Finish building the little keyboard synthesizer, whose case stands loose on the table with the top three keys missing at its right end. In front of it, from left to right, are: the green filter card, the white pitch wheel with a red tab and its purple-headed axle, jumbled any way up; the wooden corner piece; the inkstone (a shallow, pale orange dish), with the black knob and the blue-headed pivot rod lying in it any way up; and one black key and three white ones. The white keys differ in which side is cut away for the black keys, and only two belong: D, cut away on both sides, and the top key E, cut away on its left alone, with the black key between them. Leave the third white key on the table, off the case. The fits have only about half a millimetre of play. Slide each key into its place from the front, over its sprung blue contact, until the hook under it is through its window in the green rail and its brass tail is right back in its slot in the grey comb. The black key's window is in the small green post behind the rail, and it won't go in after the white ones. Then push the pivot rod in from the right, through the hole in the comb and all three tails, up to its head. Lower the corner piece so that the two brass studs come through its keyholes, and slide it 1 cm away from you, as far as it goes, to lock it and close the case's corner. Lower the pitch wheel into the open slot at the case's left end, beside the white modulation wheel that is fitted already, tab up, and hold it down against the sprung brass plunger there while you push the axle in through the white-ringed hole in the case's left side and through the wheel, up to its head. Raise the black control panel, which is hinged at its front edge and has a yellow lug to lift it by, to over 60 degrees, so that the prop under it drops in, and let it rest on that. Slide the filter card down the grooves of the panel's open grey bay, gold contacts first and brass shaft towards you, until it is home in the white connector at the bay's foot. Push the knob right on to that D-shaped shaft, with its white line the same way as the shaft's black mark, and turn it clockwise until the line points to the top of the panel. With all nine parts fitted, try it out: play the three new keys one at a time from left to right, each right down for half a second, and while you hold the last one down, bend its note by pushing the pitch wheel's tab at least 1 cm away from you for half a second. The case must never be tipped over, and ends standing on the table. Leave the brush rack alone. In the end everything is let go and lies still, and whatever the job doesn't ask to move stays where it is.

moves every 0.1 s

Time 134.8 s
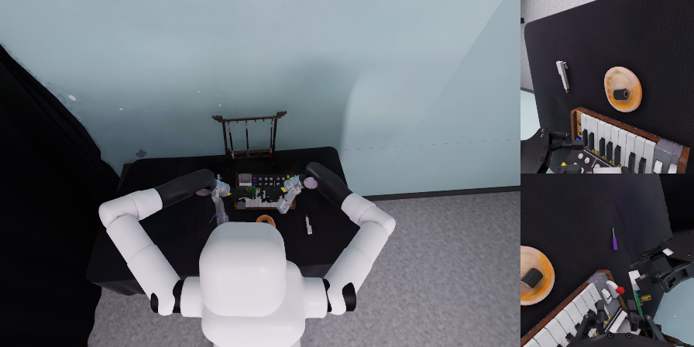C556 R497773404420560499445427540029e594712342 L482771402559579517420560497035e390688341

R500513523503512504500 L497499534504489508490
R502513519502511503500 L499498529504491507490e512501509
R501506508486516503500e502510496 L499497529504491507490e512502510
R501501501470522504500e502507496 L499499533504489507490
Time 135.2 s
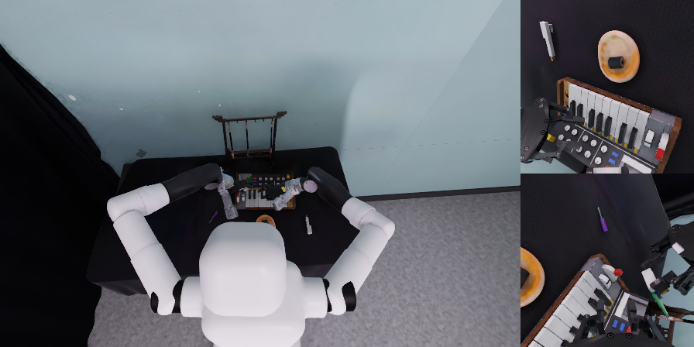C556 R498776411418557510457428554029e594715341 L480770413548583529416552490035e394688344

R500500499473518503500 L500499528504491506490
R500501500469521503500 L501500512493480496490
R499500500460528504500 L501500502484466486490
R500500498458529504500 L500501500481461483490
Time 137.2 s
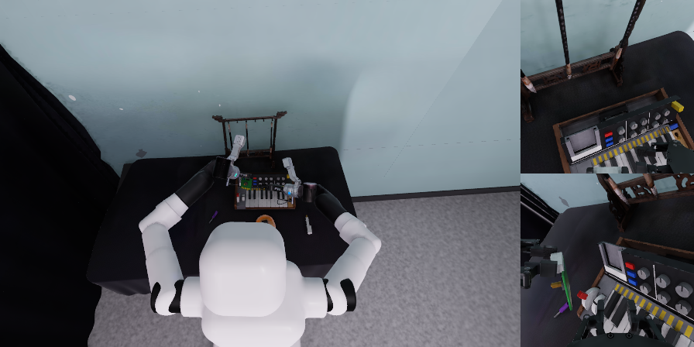C556 R498787429420543542560564548029e589735336 L479769433529584547593487467036e406723348

L498498523504492505490
L502498523504493504490
L498499532506490506490
L501499523504493504490
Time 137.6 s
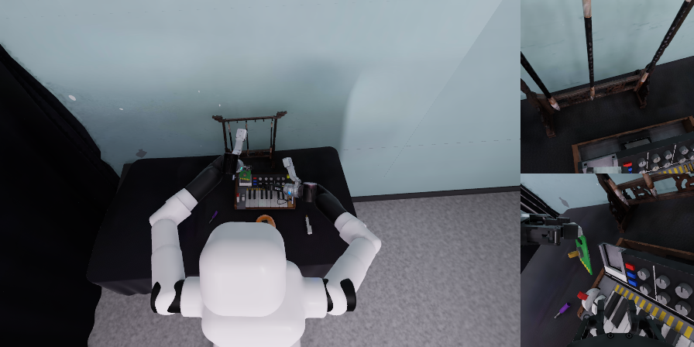C556 R498787430420543542560564548029e589735336 L478769444516582555597495478036e414722352

L501499520503494504490
L498498524505492505490
L501498521505493504490
L501500513503496502490
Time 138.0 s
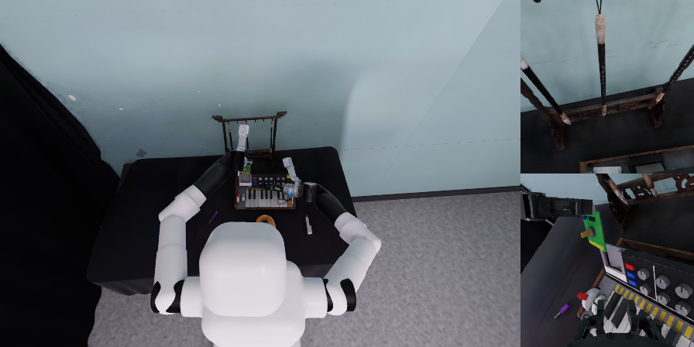C556 R498787430420543542560564548029e589735336 L477768453506579561599502488036e422720354

L500503510502497502490
L501506510502497502490
L503506508501498502490
L502505507501498501490
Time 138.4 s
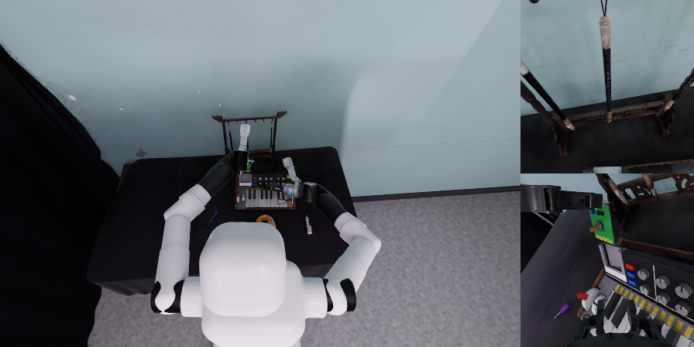C556 R499787430420543542560564548029e589735336 L477770456501577563600504493036e427720355

L501504507501498501490
L501504505501498501490
L502502504
L502503500
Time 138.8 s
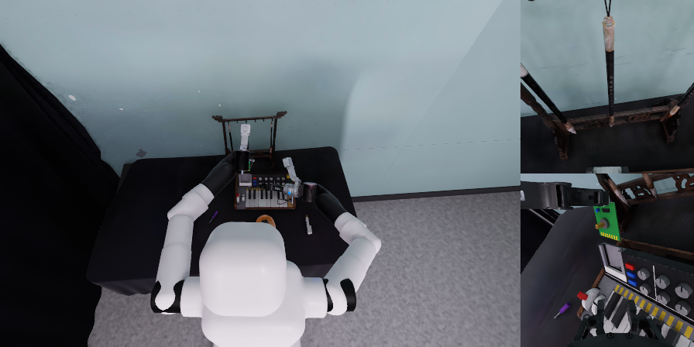C556 R499787430420543542560564548029e589735336 L477772458499577564600505496036e429720355

L501504497
L501504497
L500503499
hold
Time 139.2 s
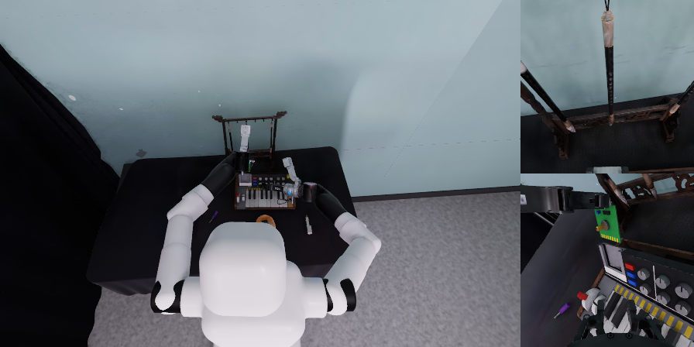C556 R499787430420543542560564548029e589735336 L477773458499577564600505495036e429721355

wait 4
L502502497
L502504495500501501490
L501505495500500502490
L500505495
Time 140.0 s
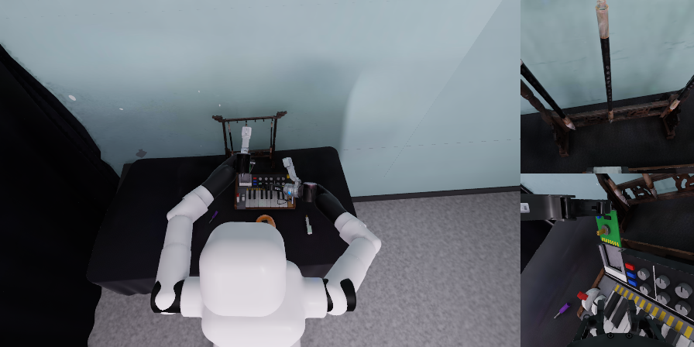C556 R499787430420543542560564548029e589735336 L477774456498576564600507495036e428721355

L502503496
L501502497
L499502499
L499503500
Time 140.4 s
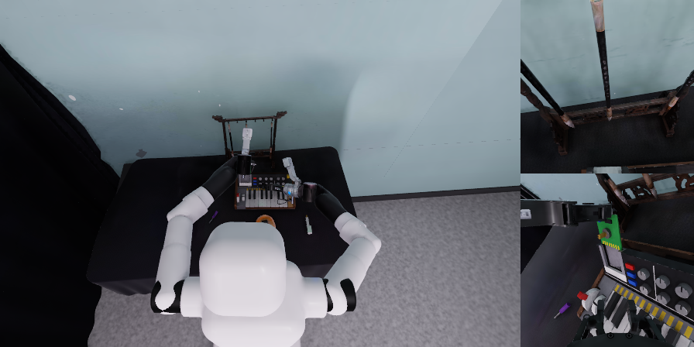C556 R499787430420543542560564548029e589735336 L478775455498576564600507495036e428722354

L500502500
L501501499
L502501499
L502501499
L501501498500499498490
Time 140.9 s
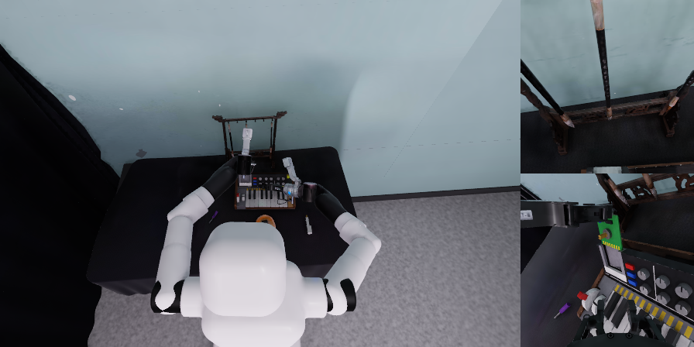C556 R499787430420543542560564548029e589735336 L478775455497576565600507496036e428722354

L500501498500498497490
L500502499499498497490
L500502500500499497490
L500502499500499497490
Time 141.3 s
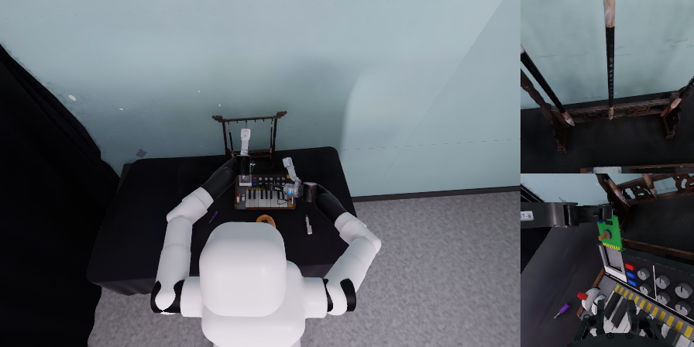C556 R499787430420543542560564548029e589735336 L477776455498576564600504498036e428723354

L499502498500499497490
L499503497
L500503497
L500501498
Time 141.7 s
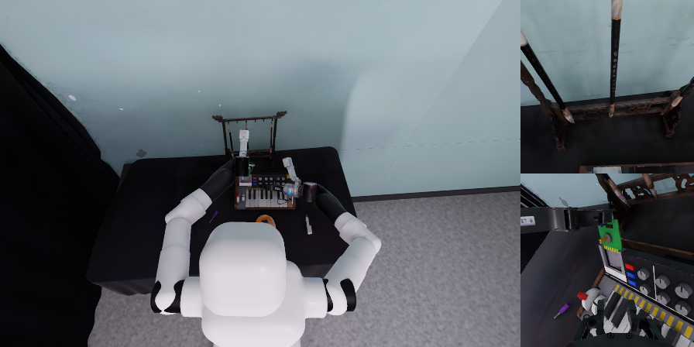C556 R499787430420543542560564548029e589735336 L477777454500577564600502498036e426724353

hold
hold
hold
L500507494
L500513490
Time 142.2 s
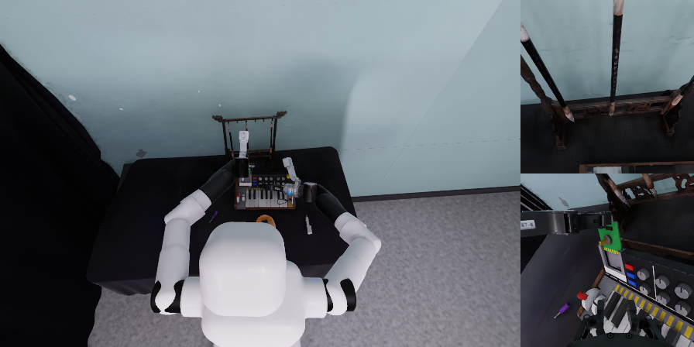C556 R499787430420543542560564548029e589735336 L477778453500576565600502499036e425725353

L501512491500500500490
L501510492
L501511492501500500490
L501512492
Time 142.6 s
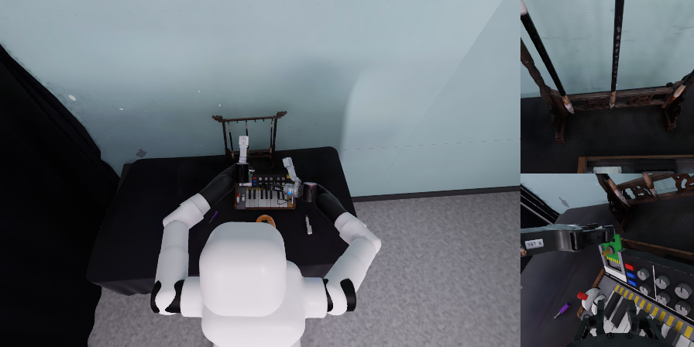C556 R499787430420543542560564548029e589735336 L477782450499576565600501499036e423728351

L501509493
L501508494
L501506495
L501507495
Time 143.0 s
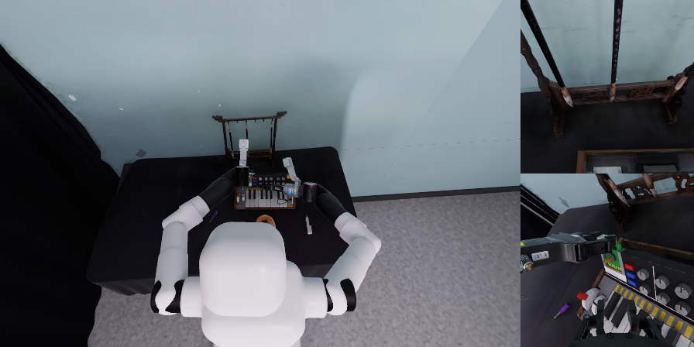C556 R499787430420543542560564548029e589735336 L477784449500576565600501499035e422730350

L501507495
L501507495
L501505496
L501503498
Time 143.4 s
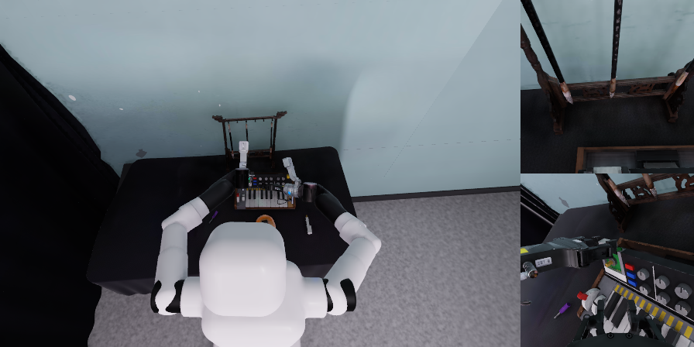C556 R499787430420543542560564548029e589735336 L477786447500576566600501499035e421731350

L501503498
L501503498
L501503498
L501503498
L501502498
L501502498
L501502498
L501502499
L501502499
L501502499
L501502499
L501502499
L501502499500501500514
L501502499500501500513
L501502498500500499511
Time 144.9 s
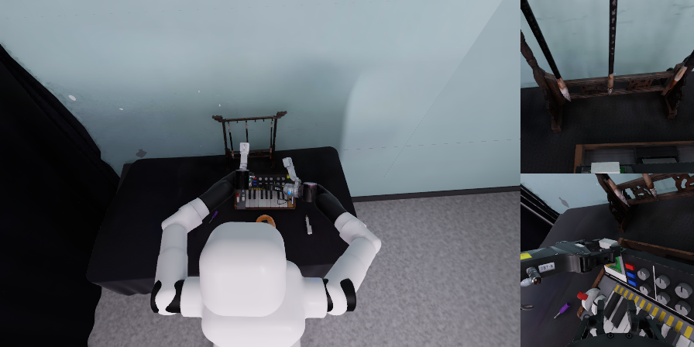C556 R499787430420543542560564548029e589735336 L477788446500576565600501498046e421731349

L499497502
L498497502
L498497502
L499498502
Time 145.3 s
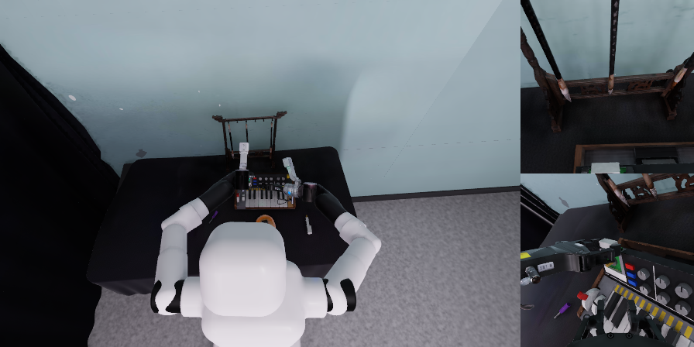C556 R499787430420543542560564548029e589735336 L477787447500576565600501499047e420731349

L498486491
L497474480499501501500
L491486474494505501476
L483503474491508501476
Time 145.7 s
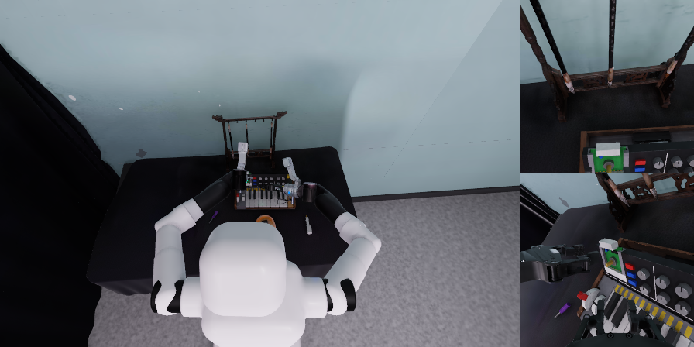C556 R499787430420543542560564548029e589735336 L474782438502579561600502494033e414731348

L478509479491506502484
L479512478491506502500
L478512476490508503500
L479512478490507502500
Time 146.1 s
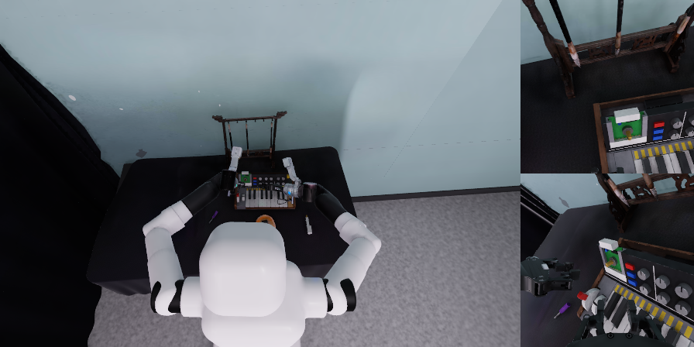C556 R499787430420543542560564548029e589735336 L466786430504586550599504485024e406730345

L480512478490507502500
L478513476490508502500
L479512479491506502500e482486496
L479513478490506503500e484483497
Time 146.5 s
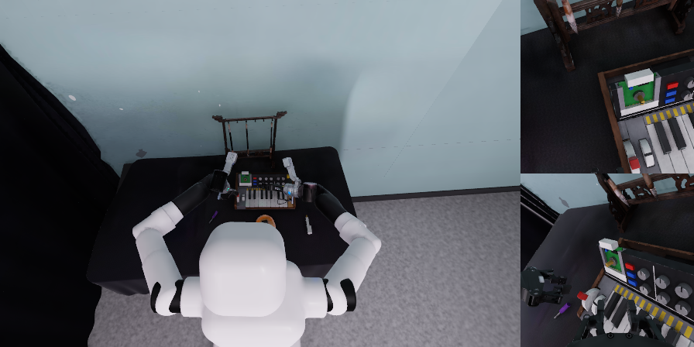C556 R499787430420543542560564548029e589735336 L457792420506594535596504473024e398726342

L476512477490508504500
L478511479491507503500
L479511478490507502500
L481511478490507502500e489484498
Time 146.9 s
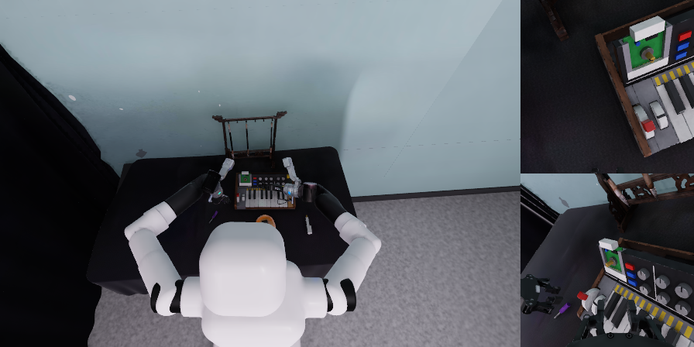C556 R499787430420543542560564548029e589735336 L449797411506598520592502462024e394723341

L480511481492505502500e491481500
L484506488495504502500
L488506491496503502500
L491508491496503502500
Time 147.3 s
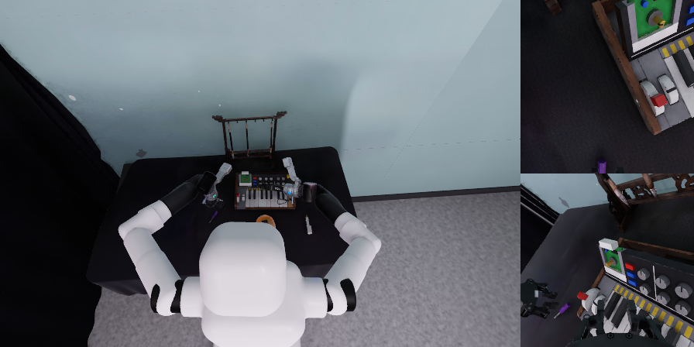C556 R499787430420543542560564548029e589735336 L443800405504599512590501456024e391718340

L492508491496502501500e499487503
L493506493497502501500e499485504
L491504497498502502500
L493504496
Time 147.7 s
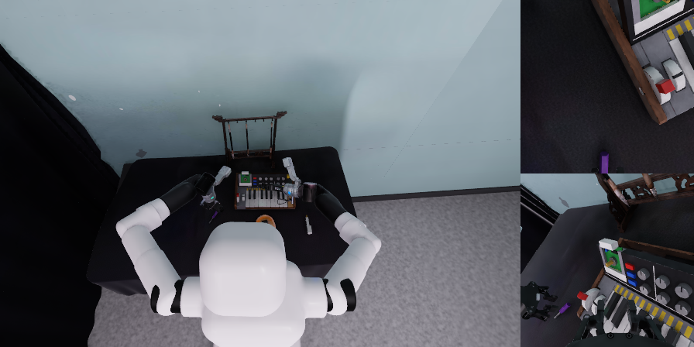C556 R499787430420543542560564548029e589735336 L441802403504600508589501454024e391715341

L495504496498501501500
L496505494497502501500e501487504
L496505495e502483506
L495501500
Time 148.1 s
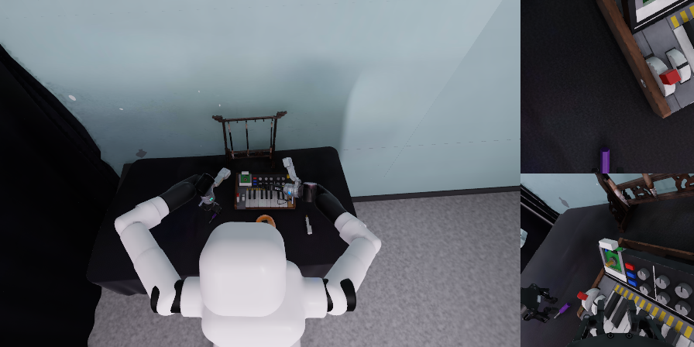C556 R499787430420543542560564548029e589735336 L439804401503600505588500452024e391711342

L498500500
hold
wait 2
L500508500
L500514500499501499500
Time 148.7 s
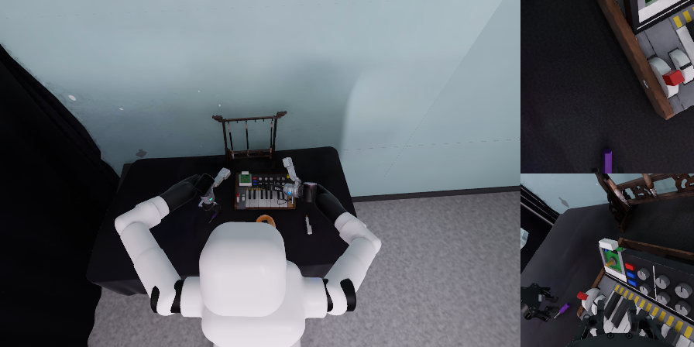C556 R499787430420543542560564548029e589735336 L439805402503600506588500452024e391711342

L500516498
L500513498e506492506
L501508499e506486507
L497505501
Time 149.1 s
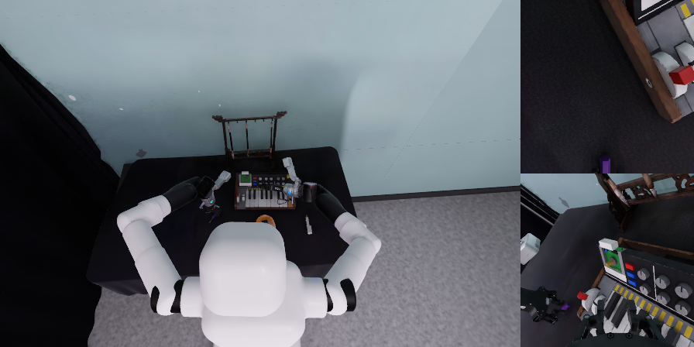C556 R499787430420543542560564548029e589735336 L439810401504600505587499452024e393709344

L499506501
L499508500500501501500
L500509499e507492506
L500509499e507490507
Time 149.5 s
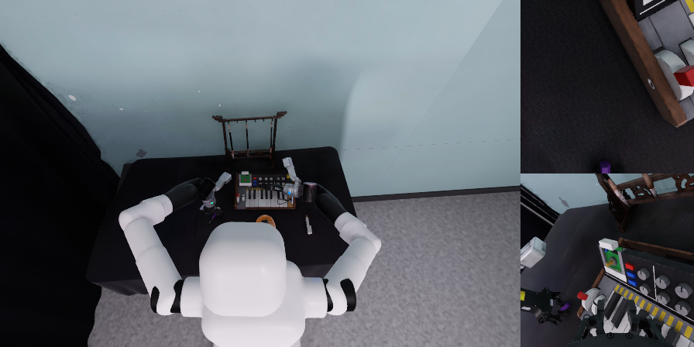C556 R499787430420543542560564548029e589735336 L439813401503600505587499451024e395709345

L498503501
hold
hold
hold
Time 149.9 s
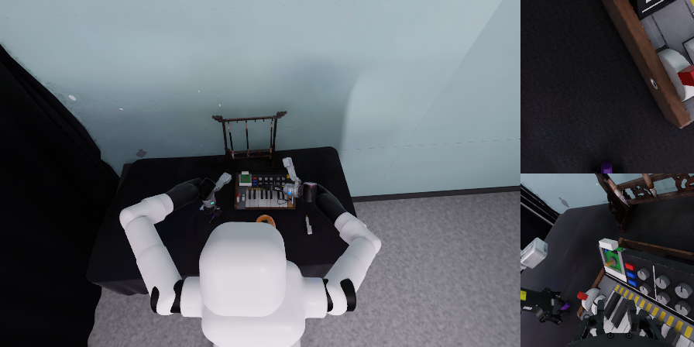C556 R499787430420543542560564548029e589735336 L439813401503600505587500451024e396707346

R490502495504499493500 L500500500500500500476
R480504490508499486500 L500500500500500500476
R472500485510497485500 L500500500500500500487
R471500485510497485500 L500500500500500500488e504491504
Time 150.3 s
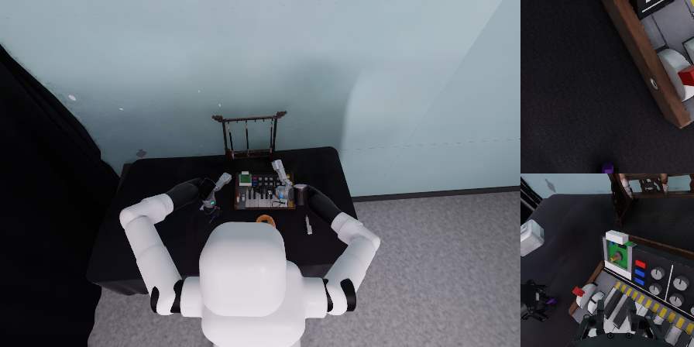C556 R492790427430554547571545554029e588735337 L439813401503600505587500451012e396707346

R472500486509497484500 L500500500500500500488e505489504
R471500485509496484500
R471500486510496484500 L500495500
R471501485509497485500 L500490500
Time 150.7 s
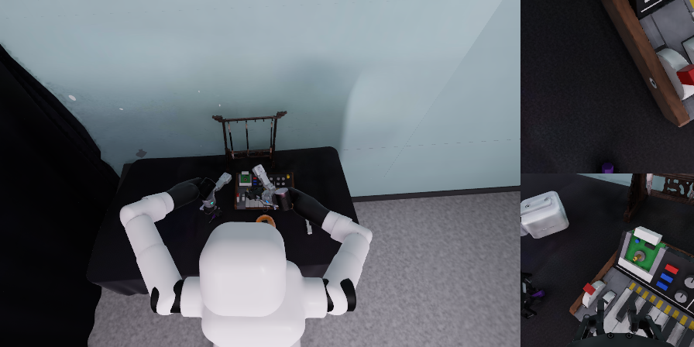C556 R482791422443563553577519561029e582735341 L439812401503600505587500451012e396704347

R471501485509497485500 L502481506504498499490
R471502485509497484500 L504474511508497499490e495477497
R480500490505497491500 L506482518512495498490e496482497
R490498495502498498500 L505493523515494499490
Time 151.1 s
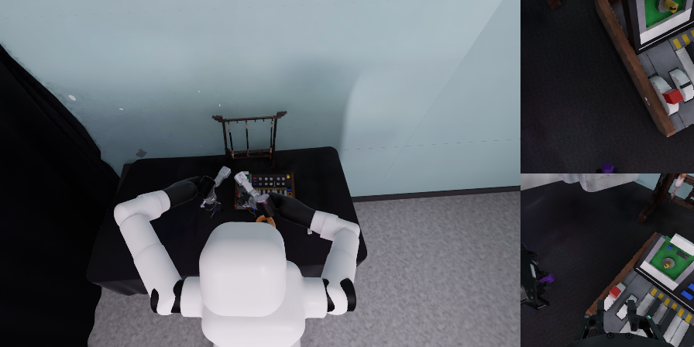C556 R473791418452567557577500564029e574736345 L441804408504598519590505456012e394700346

Re500504498 L505500520515493498490
L508501518515494498490
L507501517514494498490
L507502514512495497490
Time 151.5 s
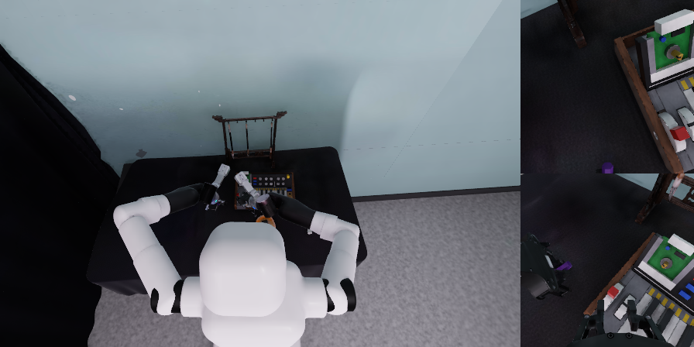C556 R473792418453567558577499564029e574737344 L444804417504591541593511466012e393702344

L505502511510496498490
L502503504504498499490
L501503499500481490490
L501501499499463480490
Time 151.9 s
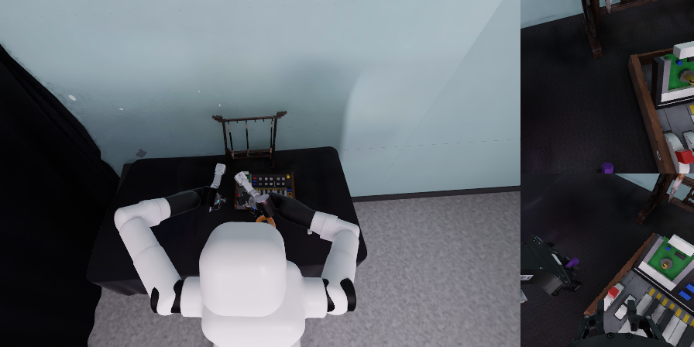C556 R473791418453567558577499564029e574737344 L445804419504588547599501488012e392707343

L499502498498457477490
L500503498498457477490e491534485
L500503498498456477490e493539483
L502506495497456475490
